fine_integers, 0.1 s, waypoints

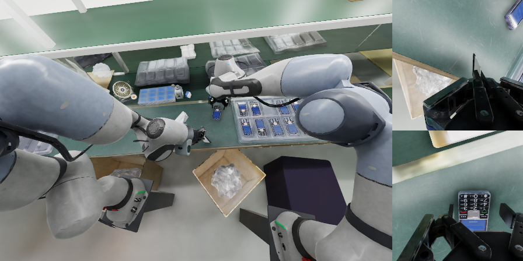R 609 2 21, -6 1 -100, -4 -100 0, 76. L 334 64 87, 36 -35 -87, 63 -60 50, 3. Camera 57 -7 714, 45 16 -88, 19 -98 -8
60937,250,2105,-31343,612,915,7618,33410,6414,8661,24339,10407,2718,255

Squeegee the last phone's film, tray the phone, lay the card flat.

61500,411,1655,-31412,540,849,7549,33459,6434,8728,24247,10396,2676,5
